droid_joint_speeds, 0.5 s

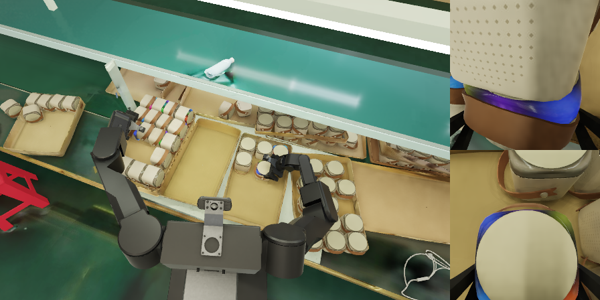R joints -37 33 33 -59 -26 70 37, 469 -229 67, 12 54 -83, 98 -22 0, 84. L joints 77 -37 -94 27 -33 -45 32, 621 495 171, 38 2 -93, -89 29 -35, 99. Camera -130 -40 1279, 50 3 -86, 6 -100 0

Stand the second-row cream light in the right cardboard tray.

[-0.01, 0.01, 0.02, 0.01, -0.01, 0.00, 0.00, 0.57, 0.00, 0.01, 0.00, -0.01, 0.00, 0.00, 0.00, 0.00]
